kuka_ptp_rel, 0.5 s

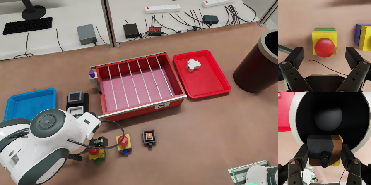R joints -106 60 111 -109 -55 83 17, 473 -769 338, 0 1 -100, -9 -100 -1, 63. L joints -70 1 19 -145 -2 146 -48, 284 169 110, 0 0 -100, -3 -100 0, 83. Camera 143 -7 790, 47 -10 -88, -22 -98 -1

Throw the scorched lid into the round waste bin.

R: PTP_REL {A1 -0.02, A2 0.36, A3 0.10, A4 0.14, A5 0.19, A6 0.11, A7 -0.35}
R: GRIP(82.6)
L: PTP_REL {A1 -0.14, A2 3.58, A3 -0.30, A4 -0.30, A5 -2.58, A6 3.67, A7 1.78}
